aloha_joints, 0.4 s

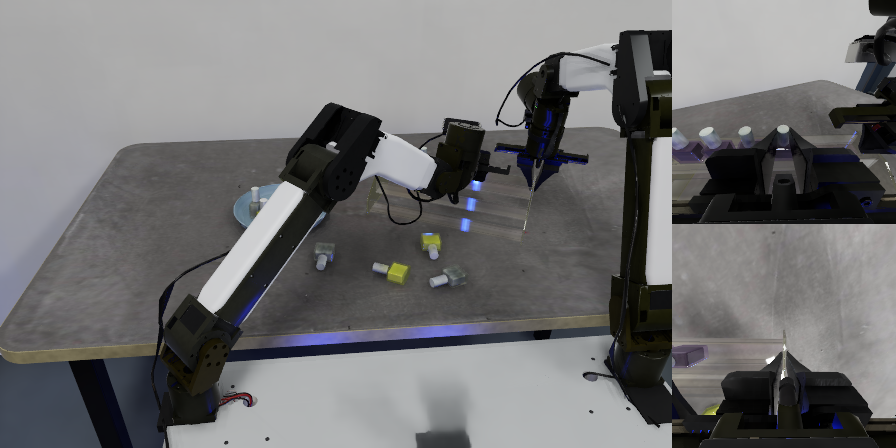R joints 1 111 91 -58 5 27, 417 -314 79, 17 -8 -98, -46 -89 0, 4. L joints -53 143 108 20 -25 -5, 475 -197 115, 85 -45 -26, -46 -89 0, 15. Camera -478 156 581, 84 -7 -53, -9 -100 -1
[-0.920, 2.488, 1.888, 0.343, -0.428, -0.088, 0.17, 0.010, 1.941, 1.593, -1.010, 0.080, 0.472, 0.04]

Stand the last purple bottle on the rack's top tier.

[-0.920, 2.490, 1.884, 0.360, -0.429, -0.083, 0.38, 0.010, 1.941, 1.593, -1.010, 0.080, 0.472, 0.00]
